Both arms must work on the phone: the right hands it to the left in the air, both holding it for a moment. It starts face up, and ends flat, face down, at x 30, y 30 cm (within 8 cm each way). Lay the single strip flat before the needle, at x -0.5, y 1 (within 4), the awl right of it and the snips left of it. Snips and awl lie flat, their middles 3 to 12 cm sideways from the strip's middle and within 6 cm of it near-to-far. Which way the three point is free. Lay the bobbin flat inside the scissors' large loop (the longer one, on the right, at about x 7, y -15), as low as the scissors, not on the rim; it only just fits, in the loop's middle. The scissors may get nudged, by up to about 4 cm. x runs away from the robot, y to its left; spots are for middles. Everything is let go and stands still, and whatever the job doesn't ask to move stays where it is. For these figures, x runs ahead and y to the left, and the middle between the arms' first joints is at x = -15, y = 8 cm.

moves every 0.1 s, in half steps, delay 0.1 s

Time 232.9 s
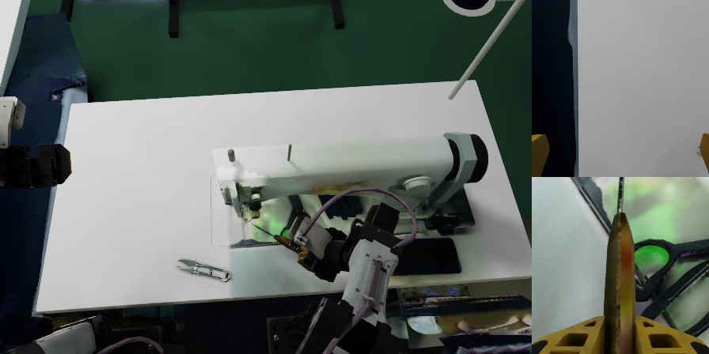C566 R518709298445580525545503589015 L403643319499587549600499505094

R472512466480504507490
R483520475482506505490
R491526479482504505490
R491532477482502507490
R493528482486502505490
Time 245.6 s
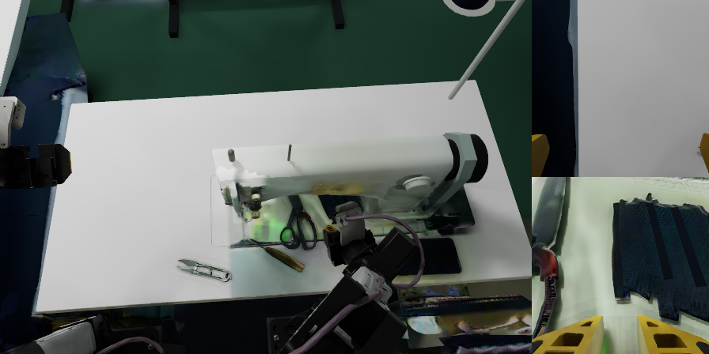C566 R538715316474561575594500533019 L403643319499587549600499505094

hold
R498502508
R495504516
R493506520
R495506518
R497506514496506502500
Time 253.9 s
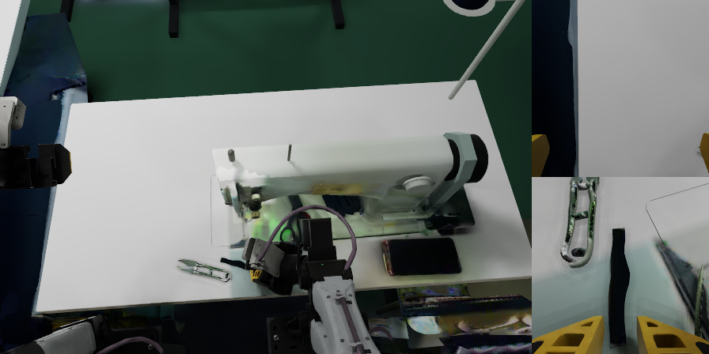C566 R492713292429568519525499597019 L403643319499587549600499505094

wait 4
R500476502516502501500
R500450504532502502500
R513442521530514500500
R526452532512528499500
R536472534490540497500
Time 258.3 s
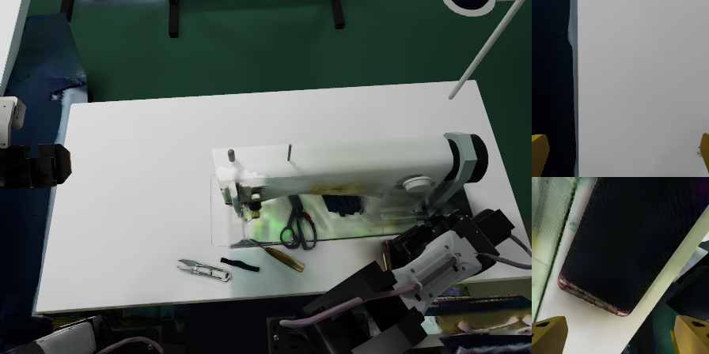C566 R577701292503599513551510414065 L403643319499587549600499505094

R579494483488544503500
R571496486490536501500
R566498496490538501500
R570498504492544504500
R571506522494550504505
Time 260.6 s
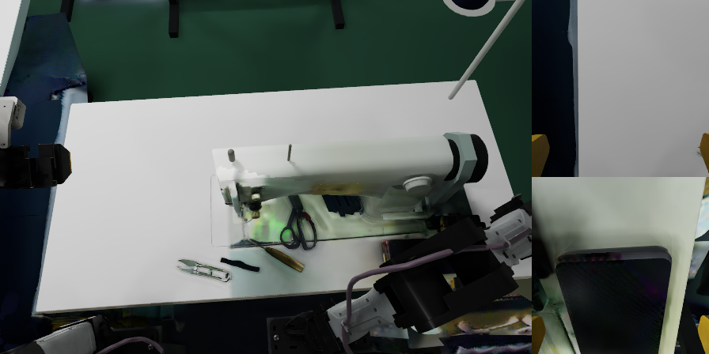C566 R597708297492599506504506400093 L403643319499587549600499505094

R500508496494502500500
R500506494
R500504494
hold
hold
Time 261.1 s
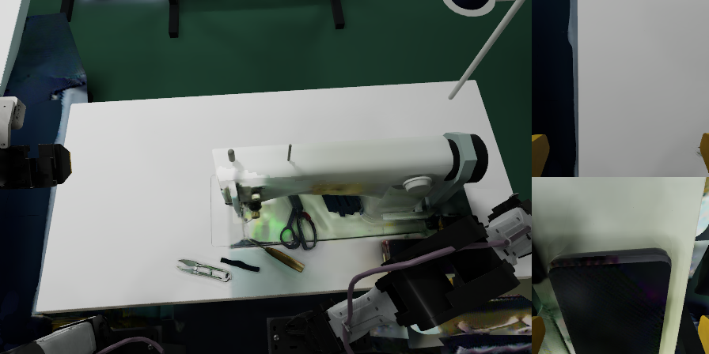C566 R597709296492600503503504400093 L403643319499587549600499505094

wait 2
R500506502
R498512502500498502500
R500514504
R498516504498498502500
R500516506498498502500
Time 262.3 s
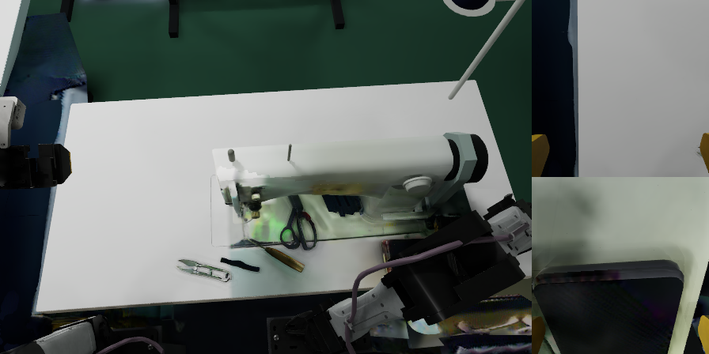C566 R597714297490599501504501400093 L403643319499587549600499505094

R500512504500498502500
R502512504
R500512504498498502500
R500512504
R502512504500498502500
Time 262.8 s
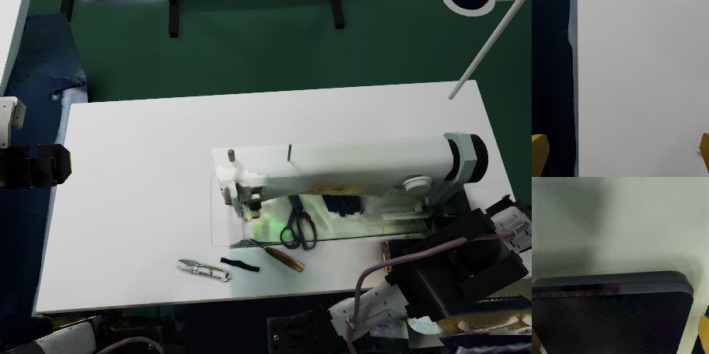C566 R597717297488599500505500400093 L403643319499587549600499505094

R500500500500500500500
hold
R500498500
R500496500
R500494502
R500492502
R502492502
R502494502500500500467
R504494502500500498467
R504494502500500498484
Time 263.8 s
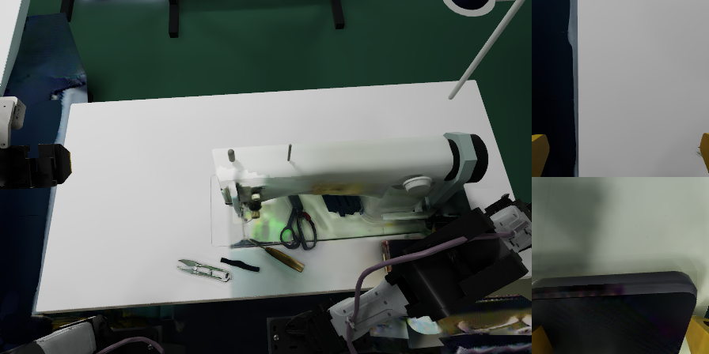C566 R596717297488599499505500400075 L403643319499587549600499505094

R502494502500500500487
R502494502500500500487
R504494504502500498487
R504494504
R504494504
R504494504
R504494502
R504494502
R504494502
R504494504
R504494504
R502494502
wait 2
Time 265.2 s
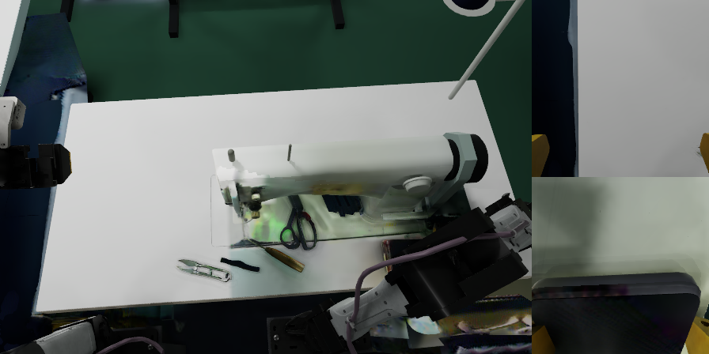C566 R597716297489599499505500400074 L403643319499587549600499505094

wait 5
R504470492502500494490 L522504497503498488500
R507444484505500490490 L544510495505496476500
R483440477506496492490 L559512491506496466500
R460452470508494500490 L567508492508496464500
R446476467506492506490 L558506493508496468500
R428492470507488514490 L554506493506496468500
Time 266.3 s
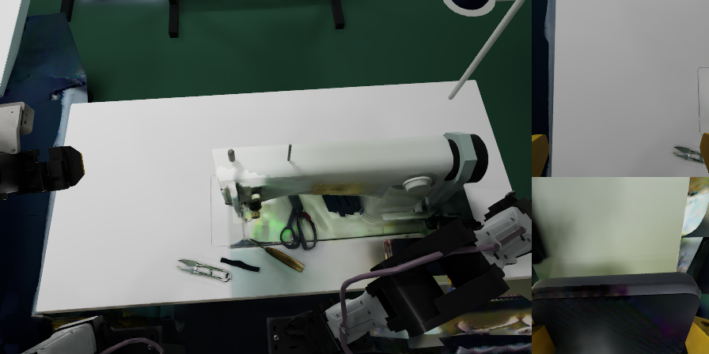C566 R594705294494600502506503400074 L410645318509586551599486507094

R419494477509486517490 L552506493504496468500
R409490479513486517490 L554506493504496468500
R439494488511490513490 L542504494503498476500
R438496494511488513490 L541502492503498474500
R426498496513488515490 L544502495503498474500
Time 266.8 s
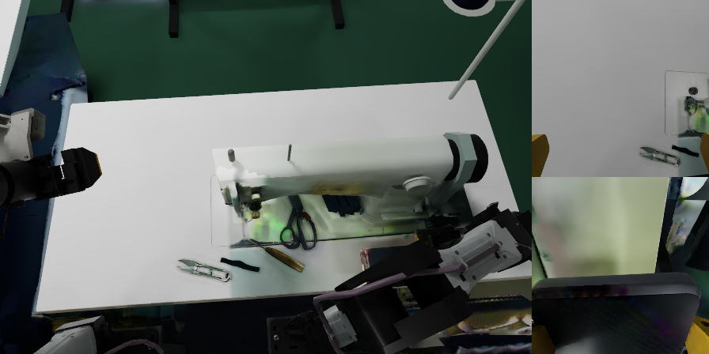C566 R580700290488599506512508401074 L418646317520582554595471509094

R406492495513484517490 L550504493504498470500
R434496500511488513490 L541502492501498476500
R435496508513486513490 L539502490501498476500
R423498510513486515490 L543502492501498474500
R403492510515482517490 L549504489502500470500
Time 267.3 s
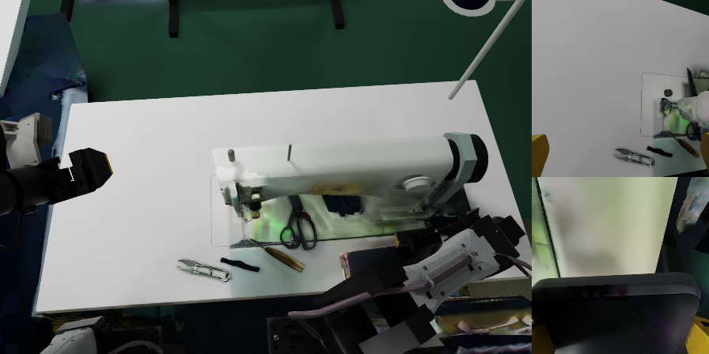C566 R567697289483598511518514403074 L424647317529577556590458511094

R431496510513488513490 L537502490499500476500
R433496514513488515490 L537500490499500476500
R423496516513486517490 L541500490501500474500
R407490517515484519490 L547502489502500470500
R407486521517484521490 L549500485500500468500
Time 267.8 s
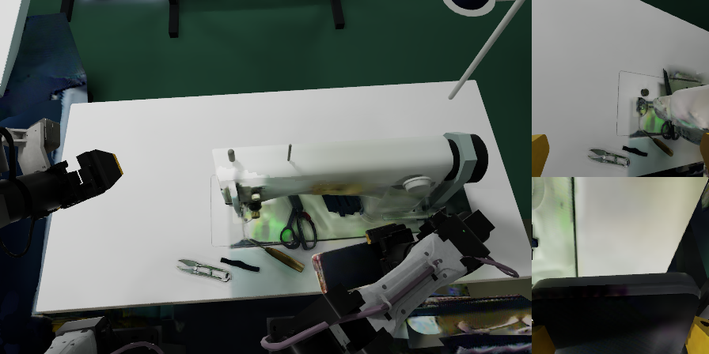C566 R553693291478596517528523407074 L430647316539572558584446511094

R407486523517486523490 L549500485498500466500
R404486525517486523490 L547500485498500466500
R404482525517486525490 L545500483498500466500
R405478523516486527490 L545498483496502466500
R407478523514486529490 L545498483496502466500
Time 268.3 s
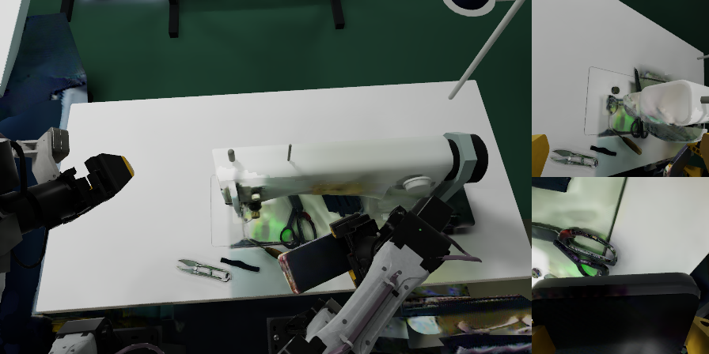C566 R536687295469592524540536416074 L438646314550562560572432511094

R407472519514488529490 L543498482496504466500
R407466517516488529490 L541498480496504468500
R409462515516488529490 L541496480496504468500
R435474510508494527490 L533498484493504476500
R439468509510494527490 L529500482494504474500
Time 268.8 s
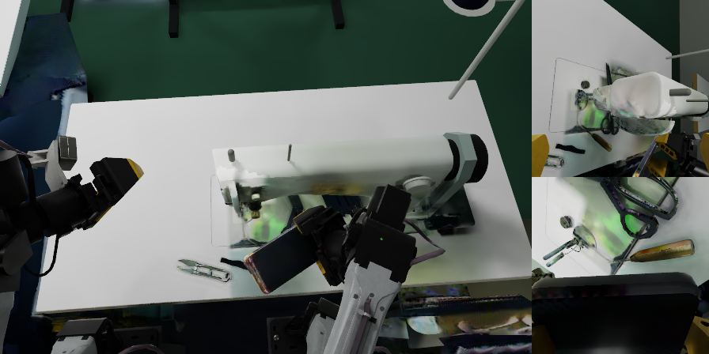C566 R519680297457585531548550428074 L444645312560552561559420510094

R436458506514492527490 L531498484494504474500
R424446506520488529490 L535498480494504470500
R444456507515492525490 L527498484495504476500
R444450503512492527490 L525500481493504476500
R440444499514490529490 L529498480494506474500
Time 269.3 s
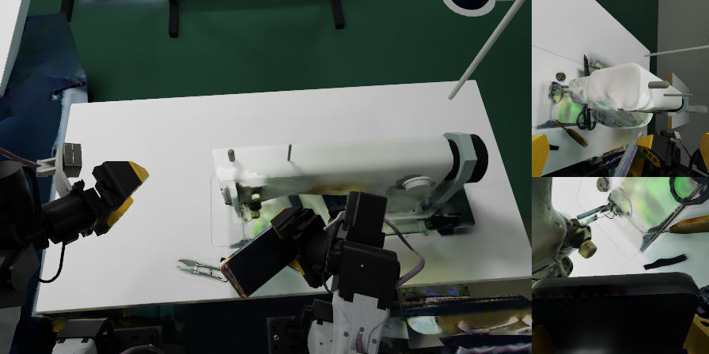C566 R508673296447577537548562438074 L448644310567543561547413510094

R436436494518488529490 L531498478494506472500
R434428490518486533490 L532496474492508467500
R433426488516484537490 L532496474490508465500
R442436491512486533490 L527498476488508469500
R440440491508484537490 L528498472486510465500
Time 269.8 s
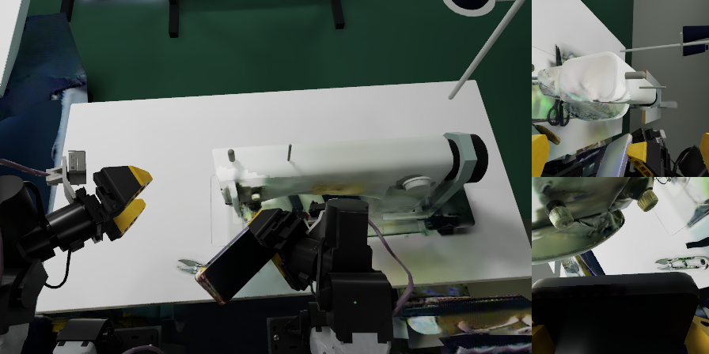C566 R497662293434562542545577455074 L453642307574530560532406507094

R436444494506480538490 L528494468488512463500
R428442502504476542490 L530494464486514459500
R423452508498474540490 L528494460484514457500
R446478507488482529490 L522500469482512469500
R451482511487482525490 L518500469480512471500
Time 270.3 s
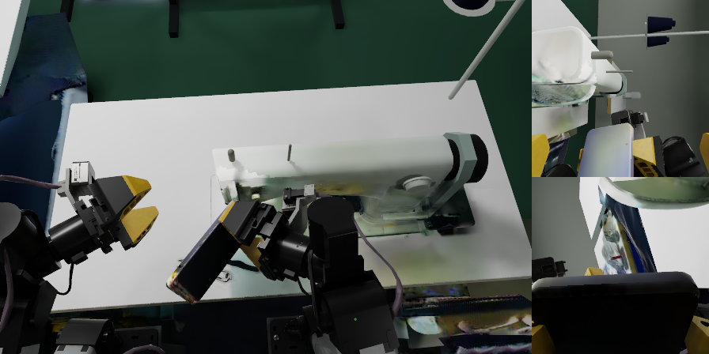C566 R485648294416539539531592475074 L457638302581512557511401505094

R451478519491480525490 L516498473484512471500
R451476517495480524490 L516498471486512473500
R457486514491480520490 L514502473483512475500
R463490512491482516490 L511502477485512479500
R467492514493484514490 L509502478487510481500
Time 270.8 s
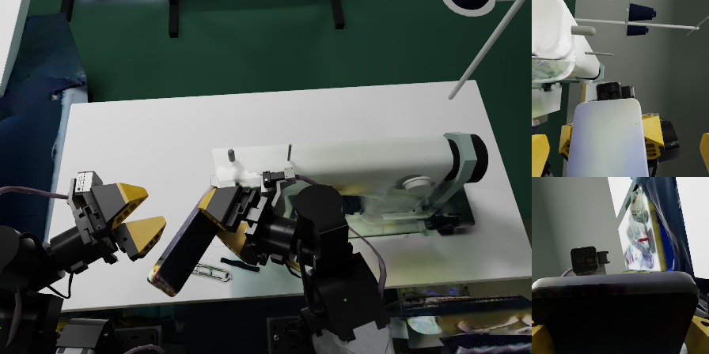C566 R477640297408523532519597482074 L459635298585500553495400508094

R471498510493486512490 L509504480487510483500
R475502509493486510490 L507506482489508487500
R477504509494488508490 L507506484491508489500
R479508509494490506490 L507506488492506492500
R486508507494492504490 L507508490494506494500
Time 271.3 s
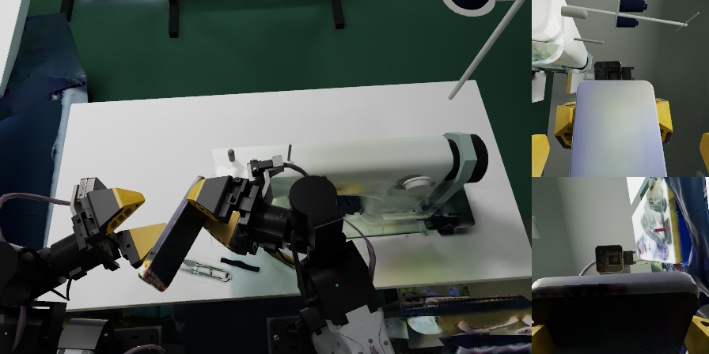C566 R473636298405515526512598486074 L459634295586494550486402512094

R490506507494494502490 L504508494494504496500
R492500508496494502490 L504508496
R492500508 L504508496
R494500508 L504508496
R494498508 L502506496
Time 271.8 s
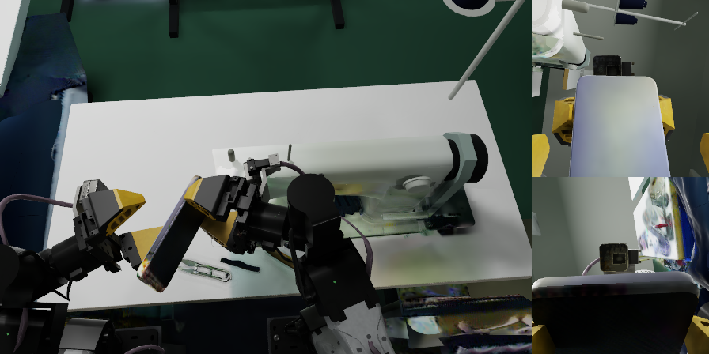C566 R472636298404515524511598485074 L460635295587493549484402514094

R494498508
R494498508
R494498508
R496500506
R498498504
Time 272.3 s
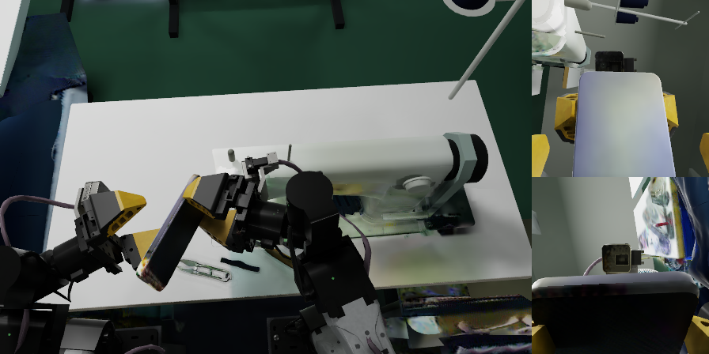C566 R472636299404515523511598485074 L460635294587493549484402515094

hold
hold
hold
hold
L513492489504508498500
L523486479504514498500
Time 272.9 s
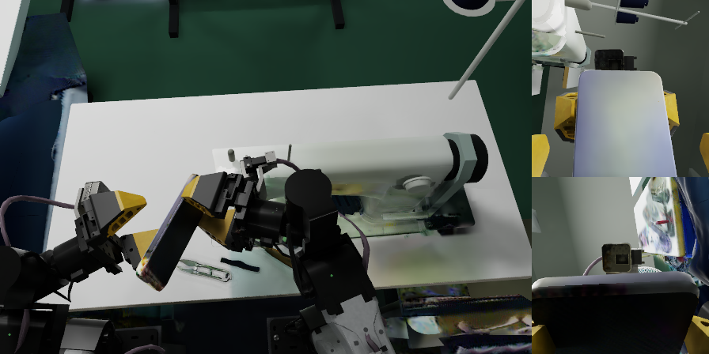C566 R471636299403514522511598485074 L460635294587493548484402514094

L525484477504514496500
L515488489502508496500
L510492493500504498500
L510498495496504500500
L510498493498504500500
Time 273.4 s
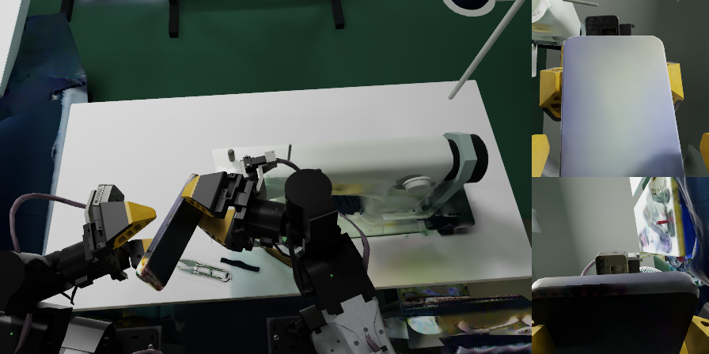C566 R471636299403514522511598485074 L465633289592490538484402512094

L508498494498504500500
L506498496498504500500
L508498494498504500500
L510498493498506500500
L506498496
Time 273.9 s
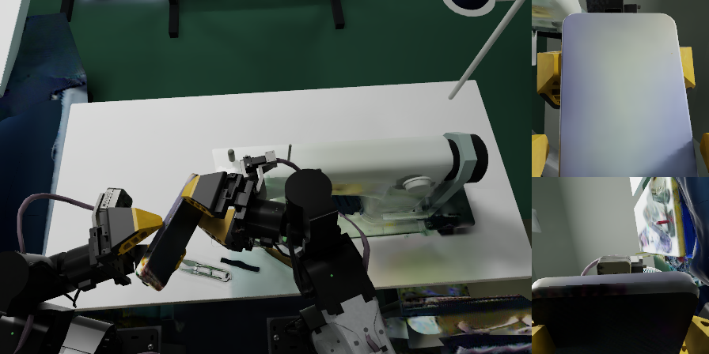C566 R471635299403514522511598485074 L467633286594490532485402514094

hold
L500498504
L500498504
L500498506
L500498506
L500498506
L500498504
L500498504
L500496502
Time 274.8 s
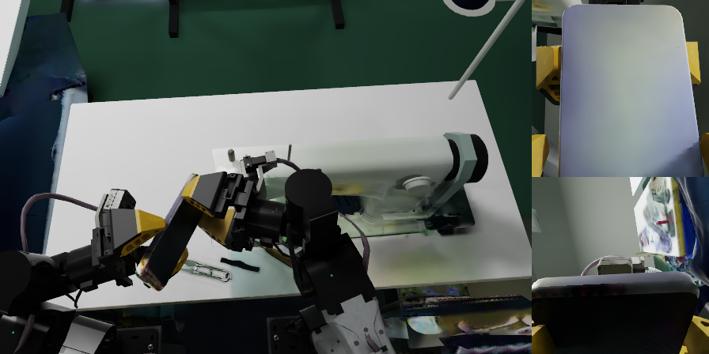C566 R471635299403514522511598485074 L468633286595490531485402514094

hold
L498496500
L498494498
L498494498
L500494498
L500494498
L498494498
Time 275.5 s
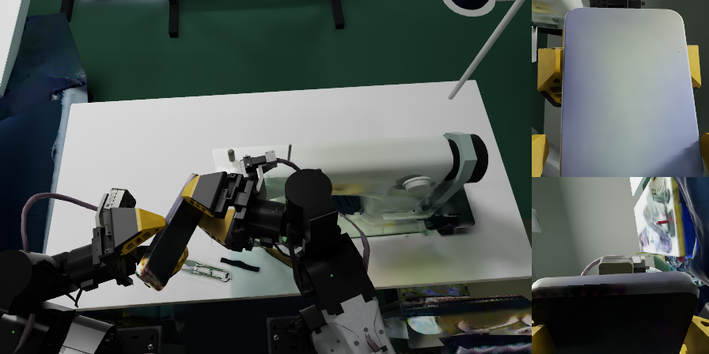C566 R471635299403514522511598485074 L468633286594491532485402515094

hold
hold
hold
hold
L500500498500500500466
L500500498500500500466
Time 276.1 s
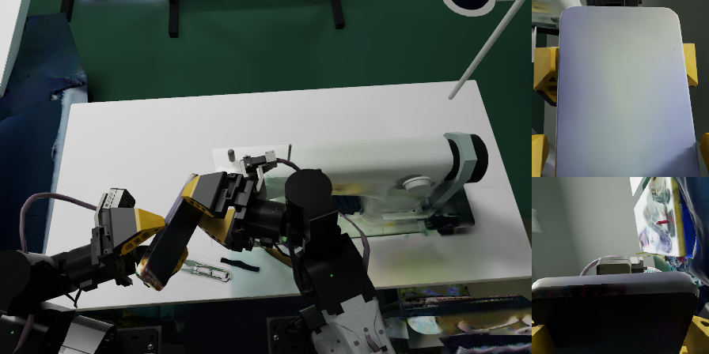C566 R471635299403514522511598485074 L468633286594490532485402515088

L500502500500500500480
L500502500500500500480
L500502500500500500480
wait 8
R500500500500500500521
R500500500500500500521
R500502500500500498514
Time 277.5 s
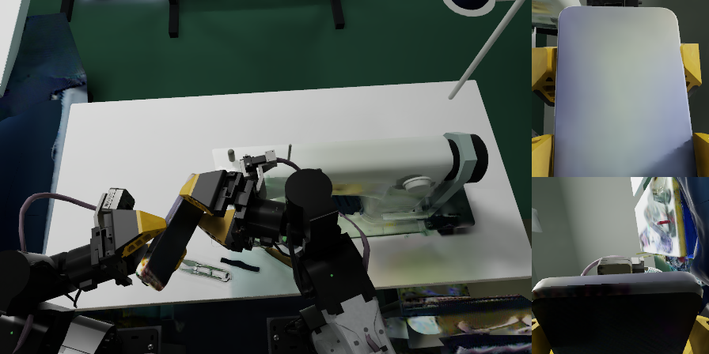C566 R471635299403513522510598485086 L468633286594490532485402515081

R500510500
R500510500
R500510500
R500508500 L483502521500486500490
R500506502 L466502542500474500490
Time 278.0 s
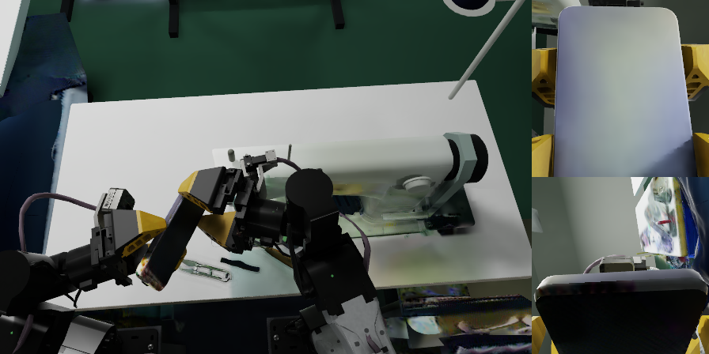C566 R471635299403514522510598485093 L468633286594490532485402515081

R500506502 L462516564502470508490
R500504502 L470530574503472516490
R500504502 L482530561503480518490
R500504502 L485534557511484525490
L483532557520484529490
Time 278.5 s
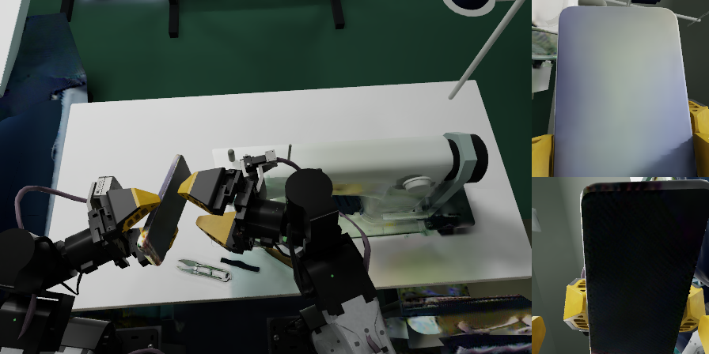C566 R471635299403514522511598486093 L463639297589499546489402518081

L483530559524486531490
R518494501506510496500 L480530563524486535490
R536486498515518491500 L478530563526486540490
R544474499523522489500 L479520559528488538490
R548458503533524488500 L474518561530488540490
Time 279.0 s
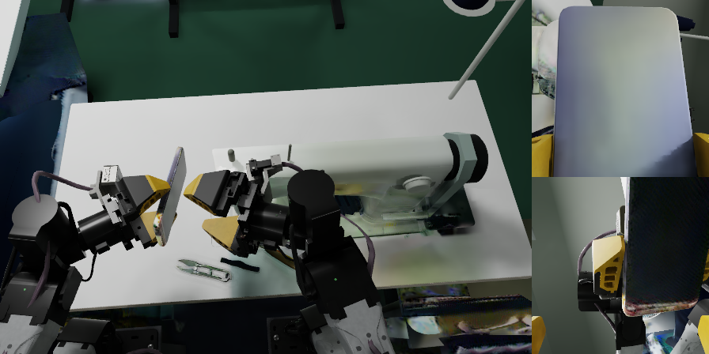C566 R474637298405519526515597483093 L460653309584516552508402518081

R548458505537524486500 L470522562528490542490
R542470508531522486500 L471514556528492538490
R539476514531522482500 L469516558526492540490
R541482522529524478500 L464520560526494542490
R537484524527520480500 L467514556524494537490
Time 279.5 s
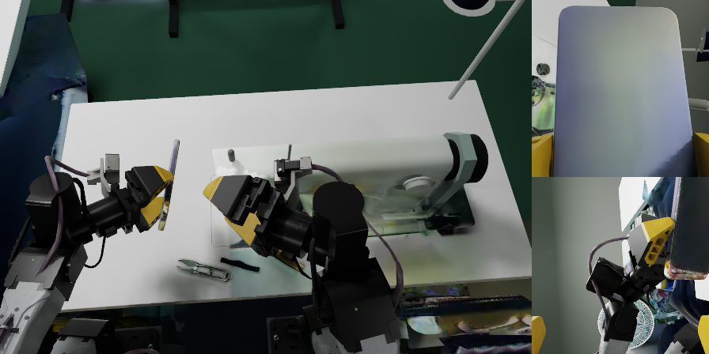C566 R483631299412522543523597496093 L455665318575532557529405515081

R538494530525520475500 L463518558522496541490
R540504536522520471500 L459518560522496543490
R534506534519518475500 L463512556520498539490
R540510534518518471500 L457516556520498541490
R546514531516518467500 L453518559520498543490
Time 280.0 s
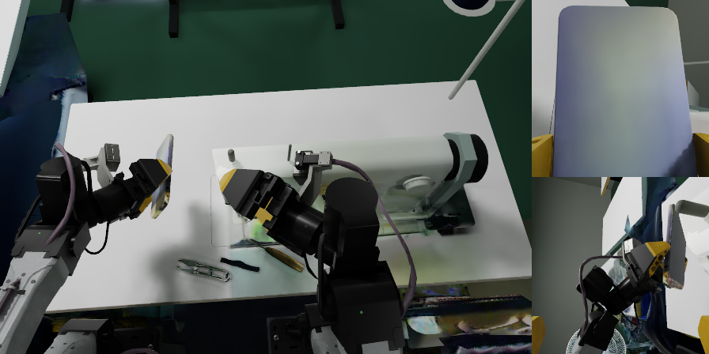C566 R490632304423529556537593504093 L449676327564547561550414513081

R541510526516514471500 L457512556518498539490
R543510524516514467500 L453516555516500541490
R547512521514514465500 L448516561516500543490
R543508518514512469500 L453510555514500539490
R545506521514510465500 L449514555514500541490
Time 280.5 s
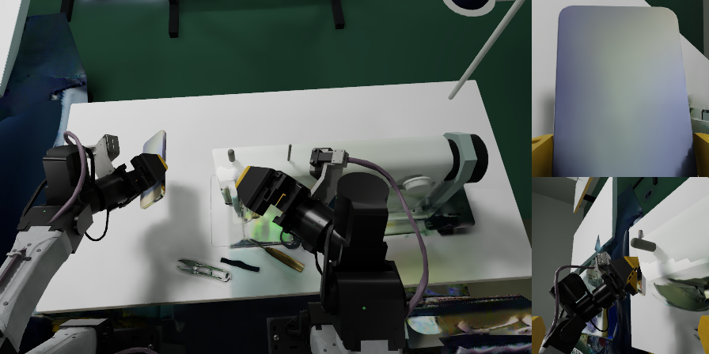C566 R498636308436540566555583503093 L441685335551559562569428512081

R549508519510512463500 L442516561513502545490
R543504518510510467500 L449512555514502539490
R547506517510510465500 L445514557514502543490
R553508515506510460500 L440514563513502545490
R547506513506508466500 L444506561514502539490
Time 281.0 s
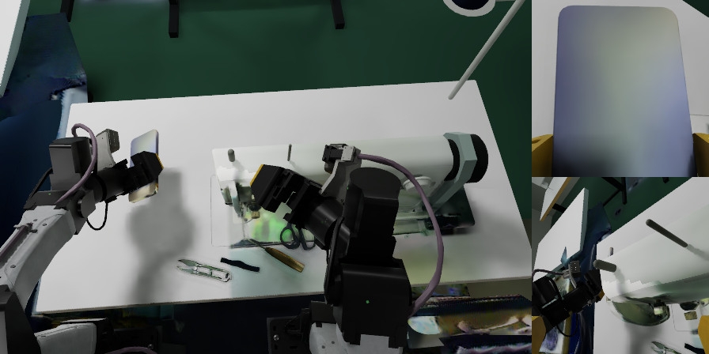C566 R507638310451550571572570501093 L432694342537570562583446511081

R551510511504508464500 L438510561512502543490
R558516507500508460500 L434512564511502545490
R550512507500506466500 L440506561512502541490
R554514507498504462500 L435510558510502543490
R558518505496504460500 L430512562507502546490
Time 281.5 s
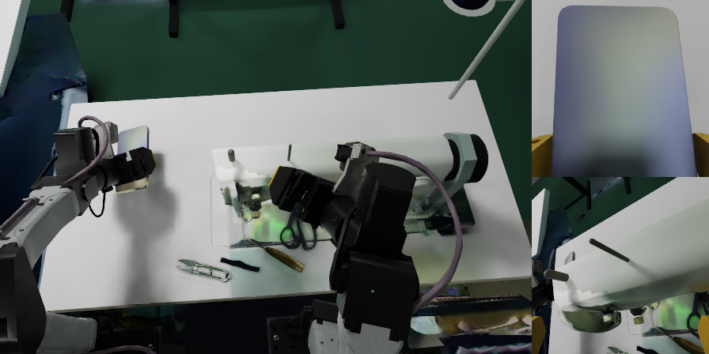C566 R516642311467560573585552496093 L423702349521576561594466510081

R550514505496502466500 L439504559508502541490
R554514505494502464500 L437512556506502542490
R562514504492502461500 L433518558505502544490
R554510503494502466500 L439514553506502538490
R558506493492500461500 L454524535501500526490
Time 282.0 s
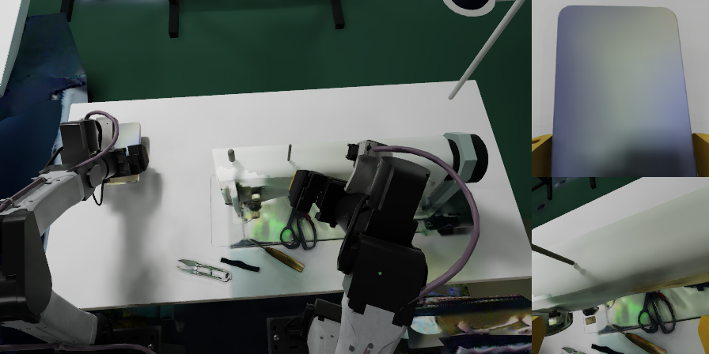C566 R526646312483570569594532491093 L413709356505580560599488507081

R561502483490500459500 L468528528499500516490
R551496487494500466500 L478518529501500510490
R541494482496500470500 L483506525504500508490
R536492474495500476500 L484494527506498506490
R532490472495502478500 L485496525506498506490
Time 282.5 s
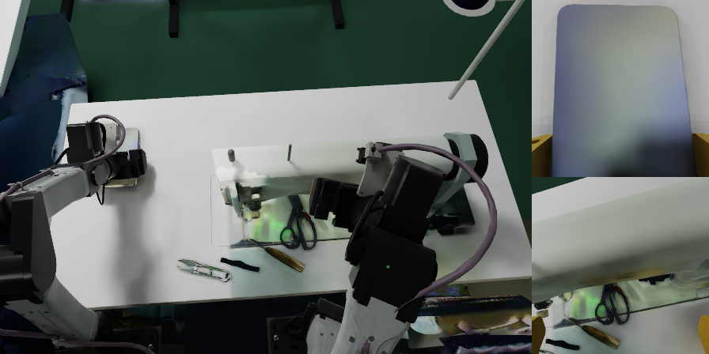C566 R535647309498577564599511489093 L410716358500582557600496507081

R525486475497500480500 L485498523504498504490
R521486479499500482500 L487498519
R519488481499500484500 L487500519
R513490485501500488500 L487500517
R506498492498500494500 L491498514
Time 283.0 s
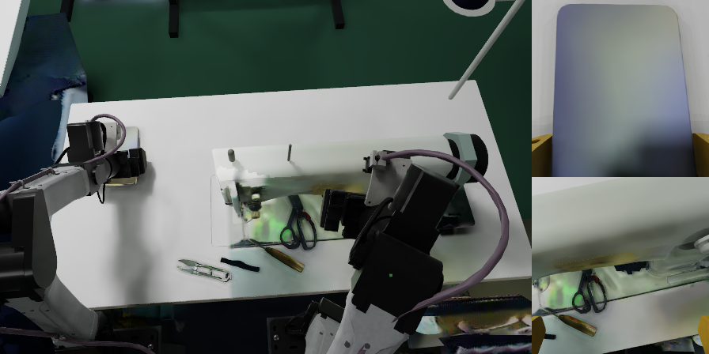C566 R540646304507579561599500489093 L410717358499582558600496507081

R502504498498498498500 L497498510502500504490
R500508500496498500500 L500496506
R498510500 L500496506502502504490
R500510500 L498496506
R500508500 L496496506
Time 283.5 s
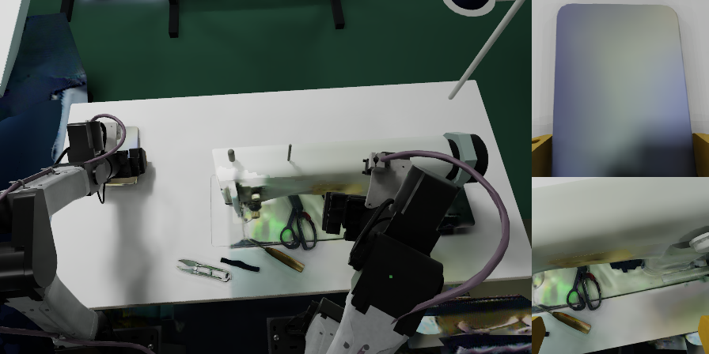C566 R540647304508579560599498490093 L410717359499582558600496507081

R500508500 L496496506
R500508500 L496496506
R500508500 L496496506
R500508500 L496496506
R500508500 L496496506
R500506500 L498496506
R500504500 L498496506
L500496506
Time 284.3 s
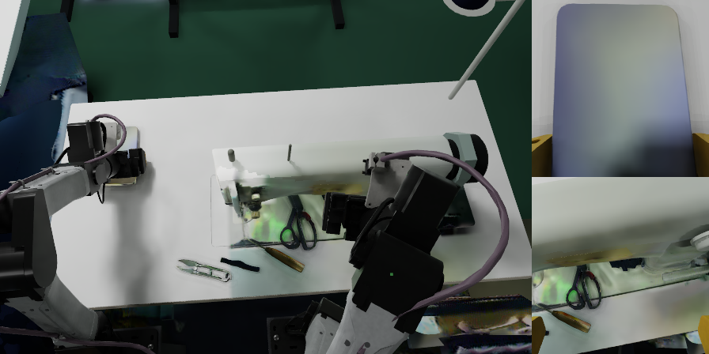C566 R540647304508580560599498490093 L409717359498582558600498506081

L500496506
L500496506
L500498506
L500498506
L500498504
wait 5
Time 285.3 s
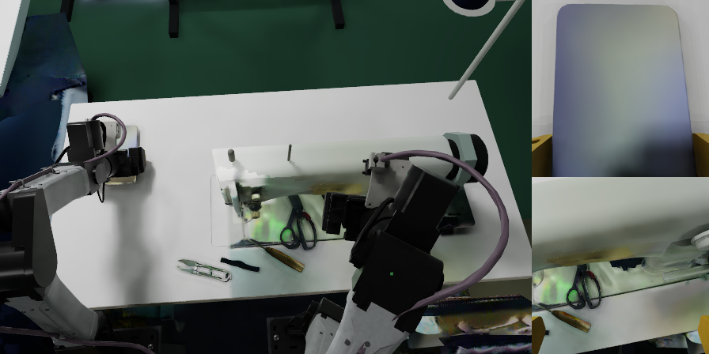C566 R540648304507580559599498490093 L409716359498581558600498506081

L500500500500500500514
L500500500500500500514
L500500500500500500511
L500508492
L501510490
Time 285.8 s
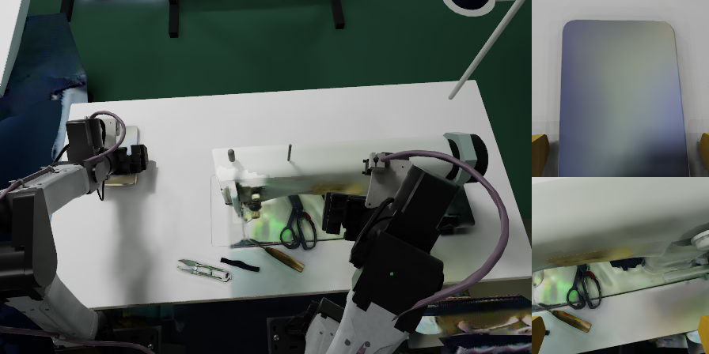C566 R540648304507580559599498490093 L409715361498580560600498506094

L503510490
L503510490
L501508490
L501508490
L501508490
L501508490
L500508492
L500508492
L500506492
L500504494
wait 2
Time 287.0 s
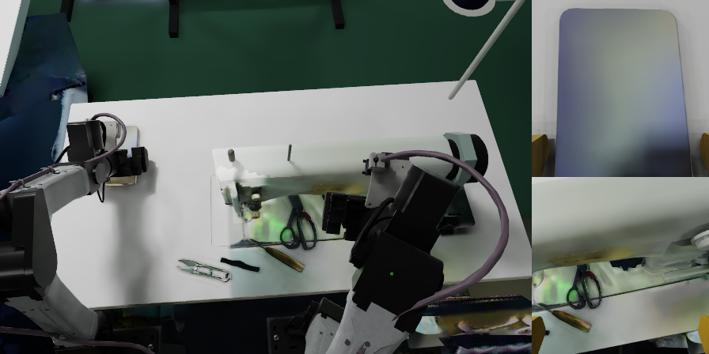C566 R540648304507580559599498490093 L409716359498581559600498506094

hold
L500464504508500500500
L500430506514500501500
L521432511512516501500
L541444518508532500500
L557470521500546500500
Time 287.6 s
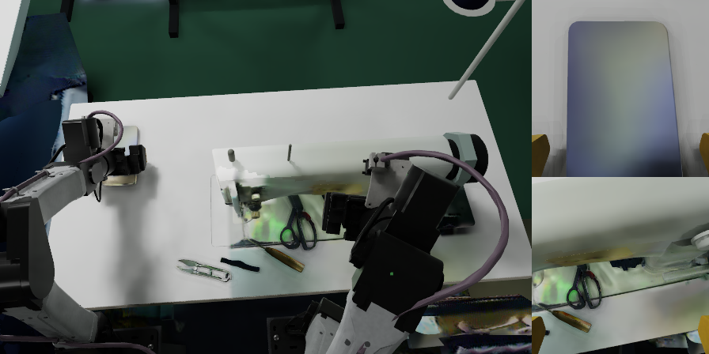C566 R540648304507580559599498490093 L410712358499581559600499504094

L568470532502556498500
L572468538504558496500
L572478532502560494500
L573482528502560494500
L573480528504560494500
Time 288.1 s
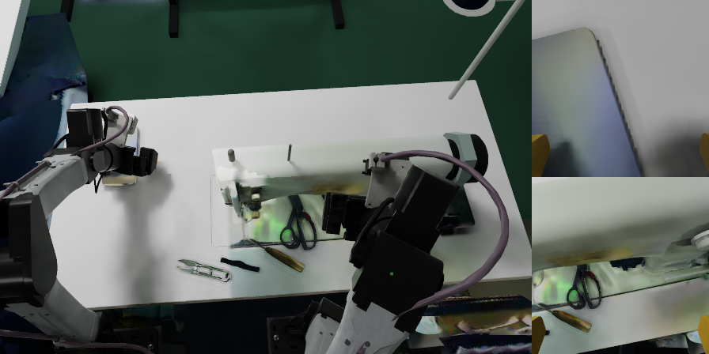C566 R540648304507580559599498490093 L419710359516584552597497474094

L575480526506560492500
L575480524506560492500
L575480522507560490500
L575480520507560490500
L575480518509560488500
